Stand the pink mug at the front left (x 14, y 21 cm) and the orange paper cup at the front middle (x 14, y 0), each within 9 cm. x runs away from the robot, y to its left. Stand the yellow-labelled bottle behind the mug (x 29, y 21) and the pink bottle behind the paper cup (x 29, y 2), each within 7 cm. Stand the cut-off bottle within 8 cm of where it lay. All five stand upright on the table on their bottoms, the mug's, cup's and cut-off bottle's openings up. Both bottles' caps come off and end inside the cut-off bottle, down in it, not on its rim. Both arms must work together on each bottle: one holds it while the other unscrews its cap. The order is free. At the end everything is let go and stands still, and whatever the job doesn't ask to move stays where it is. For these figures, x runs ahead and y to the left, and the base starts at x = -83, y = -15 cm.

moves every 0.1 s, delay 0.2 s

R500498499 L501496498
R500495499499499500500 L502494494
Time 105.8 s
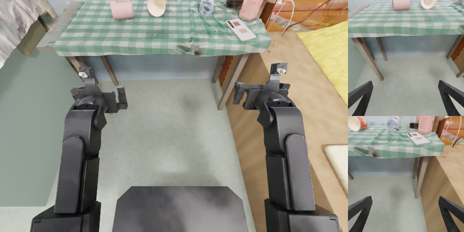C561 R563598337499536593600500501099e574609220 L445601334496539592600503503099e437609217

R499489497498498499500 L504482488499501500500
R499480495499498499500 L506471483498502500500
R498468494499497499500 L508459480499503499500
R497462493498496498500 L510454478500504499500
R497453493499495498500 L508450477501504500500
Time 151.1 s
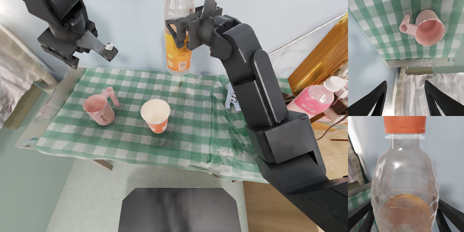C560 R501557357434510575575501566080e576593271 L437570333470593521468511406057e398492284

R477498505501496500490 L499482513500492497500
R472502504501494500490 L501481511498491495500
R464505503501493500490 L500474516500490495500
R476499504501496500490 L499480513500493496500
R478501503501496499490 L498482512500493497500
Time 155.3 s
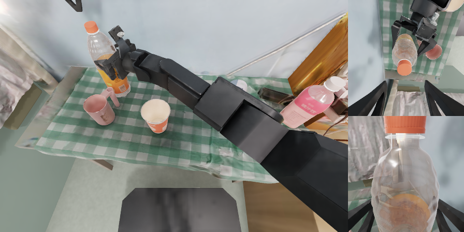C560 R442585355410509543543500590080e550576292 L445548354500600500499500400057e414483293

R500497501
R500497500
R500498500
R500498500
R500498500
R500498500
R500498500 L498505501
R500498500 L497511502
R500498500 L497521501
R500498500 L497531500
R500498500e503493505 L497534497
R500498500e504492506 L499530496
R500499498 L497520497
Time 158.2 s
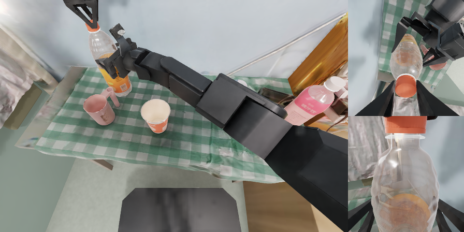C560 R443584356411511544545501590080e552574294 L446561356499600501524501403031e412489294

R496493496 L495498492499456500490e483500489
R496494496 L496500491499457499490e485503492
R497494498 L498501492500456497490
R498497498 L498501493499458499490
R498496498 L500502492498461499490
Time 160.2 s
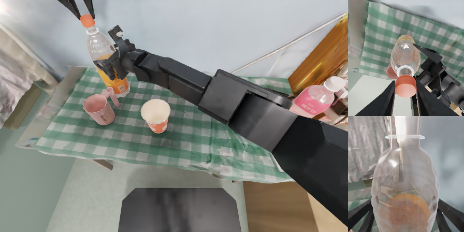C560 R442585355410509543543501590080e553569297 L443556355499600500598501519031e409487291

L503498498
L503497498
L503497499
L502497499
L503497499
L503497498
L503498498
L503498499
R500499499500500500520 L503497499
R499499499500500500520 L503497498
R499498499500499500515 L503498498
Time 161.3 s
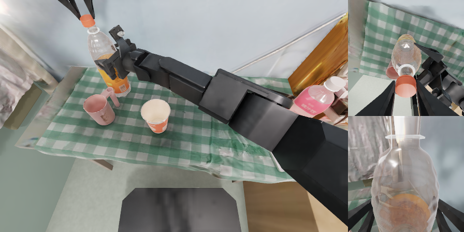C560 R443585355410509543544501590082e553569297 L443556355499600500598501519031e409487291

L503497499
L502497499
L503497499
L503498498
R507500496 L503498498
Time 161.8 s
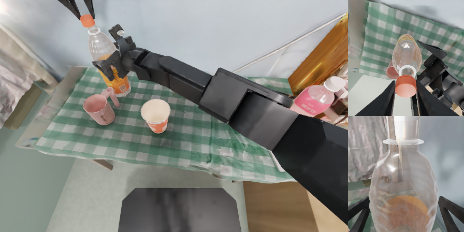C560 R443584355410509543543500590099e555569297 L443556355499600500598501519031e409487291

R514498493 L503497499
R526496486 L503495499
R531494480 L503494499
R527496476 L503492499
R525496479501496499500 L510482493501502499490
R525494482502494497500 L517473487502503499490
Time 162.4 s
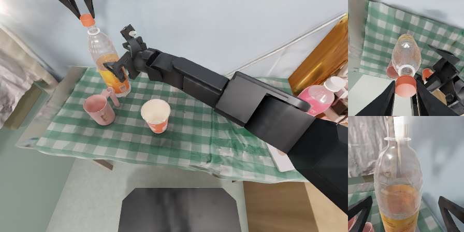C560 R453584353411512543544498590099e564571296 L443555355499600500598501519031e409486291

R525495487502494496500 L521470485502505498490
R522497491503494495493 L523472483502506498490
R518495493505493493493 L523474482502506498490
R517494494505492492500 L526472480502507498490
R513494496504494495500 L519479485501505499490
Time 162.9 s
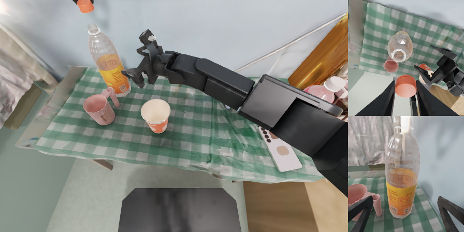C560 R466586348409518536536493593094e577570294 L449544351501600503599499516031e409480288

R515497496504494494500 L520480484502506499490
R517501492505491491500 L523479482502507498490
R521500496506492491500 L525475481503508498490
R527499499506492489500e519481502 L525479483505511497490
R529502495507489486500 L526486482505515496490
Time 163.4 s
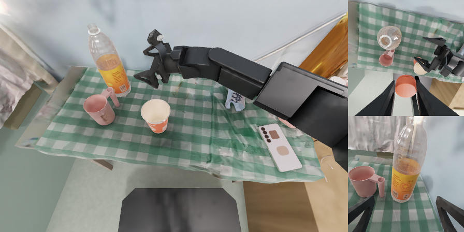C560 R474586346408529526521483596092e585562297 L459534344503600507600496508031e409475285

R532502497507489486500 L523498484506517495490
R534501499508489486500 L518505488508517495490
R534503499507489486500 L514511489507517495490
R533505497506489486500 L510516490506517494490e479528501
R534506500507489485500 L510516490506517494490e480529502
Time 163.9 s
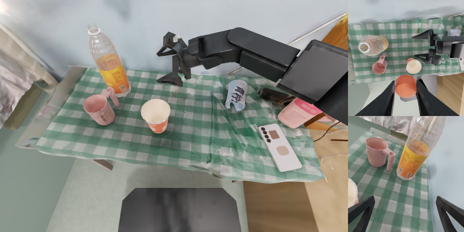C560 R489589343413548511495469595092e593551299 L472528339513597519597491479031e408474283

R535505500507489485500 L512515489506517494490
R535505501507490486500e510481500 L511513491507516495490
R535505500507490486500e510484499 L511512491507516494490
R533505498506490487500 L509514491506516494490
R532502498507489486500 L509514491506516495490
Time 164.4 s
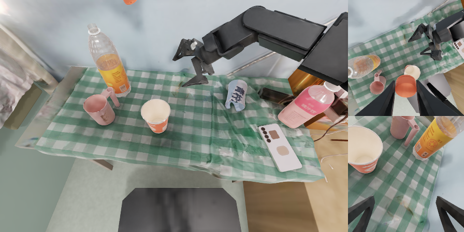C560 R506593342428569500465463586092e599539300 L481534337529592526584488448031e402484284

R532501497507488486500 L510513492507515495490
R529502493507487486500 L510513492507515495490e489525500
R529503492506487486500 L509513492506516495490e489526500
R529503491506487486500 L510514491505516493490
R530503492507487486500 L510513495507514494490
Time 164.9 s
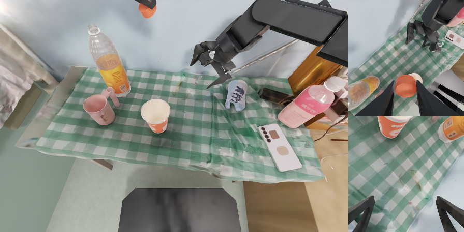C560 R525597342451587497438467571092e602529301 L491540333546585526559492420031e399493286

R530503491506486486500 L511514496506512495490
R527504490505487487500 L517519495503509497490
R524503491505489488500 L524522497502506498490
R517502491504491491500 L524519496501505498490
R515502492503491493500 L526521494500504499490e517518517
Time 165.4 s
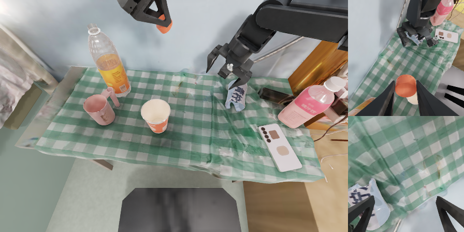C560 R539600341472596499420477555092e604521300 L498545332557578525542498409031e399500288

R516502493503491492500 L525523497501502500490
R519502493504491491500 L532524494499503499490
R511500494503493494500 L522516495
R511501492502494495500 L520517497500501500490
R515502494503492493500 L523521499500501499490
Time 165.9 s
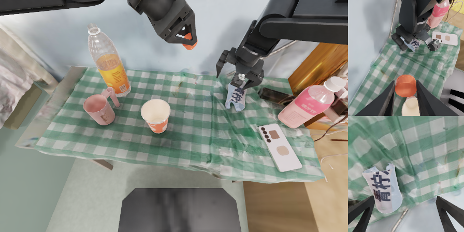C560 R549601340487599503411487543092e604516300 L512554330560577523536500407031e409507297

R518502493503491492500 L530526494499503499490e525523516
R512501493502493494500 L521521495e518520511
R505503493501495496500 L517516496498501499490
R503505495501496498500 L515510500
R502506496500496499500 L515512499
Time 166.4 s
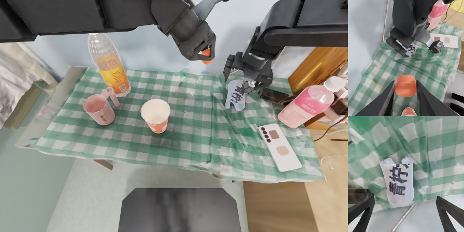C560 R557603339499600507406496534092e605512300 L523563329561576522533500406031e418513303

R502505495500497499500 L512513497500501500490
R502505495500498498500 L509511498
R500504496 L507509499
R500505495500497499500 L507508499
R500505495 L506509499
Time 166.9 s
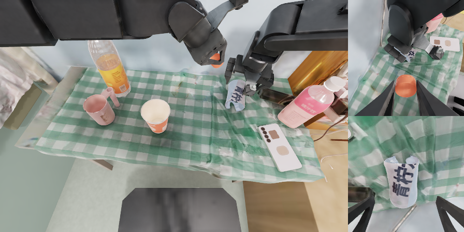C560 R559605339501600508405498531092e605513300 L529566329562575522532502405031e424515306

R499505494 L506509498
R499505494500498499500 L506509498499501500490
R499505494 L504507498
R497504493 L501505499e500509500
R497504493 L500504499e498509499
